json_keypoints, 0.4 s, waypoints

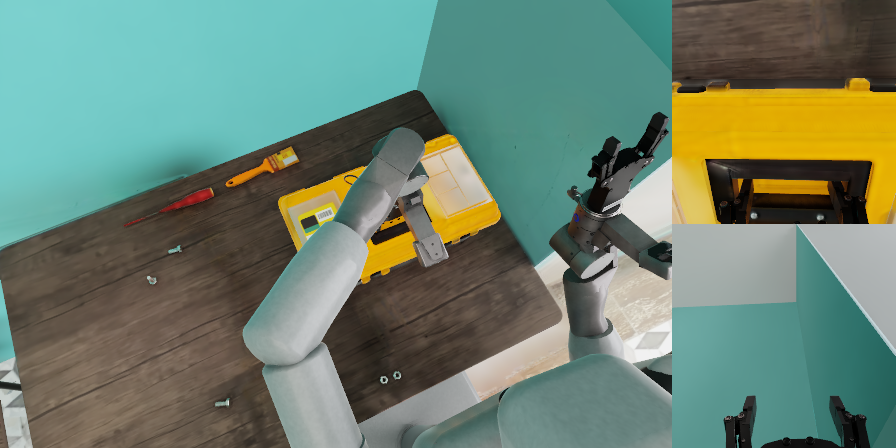R 305 -286 591, 29 2 96, 5 -100 0, 70. L 461 -64 206, 3 -6 -100, 2 100 -6, 69. Camera 153 210 1118, 35 -16 -92, -42 -91 0
{"right": {"points": [270.4, -287.6, 476.7, 303.0, -240.6, 591.4, 307.9, -330.6, 591.5]}, "left": {"points": [456.9, -57.1, 325.7, 461.4, -20.2, 203.3, 459.8, -108.7, 208.7]}}

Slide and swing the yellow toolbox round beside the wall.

{"right": {"points": [270.5, -287.5, 476.6, 303.1, -240.6, 591.4, 307.9, -330.7, 591.4]}, "left": {"points": [452.1, -50.2, 323.1, 455.1, -9.6, 201.6, 453.6, -99.4, 204.8]}}
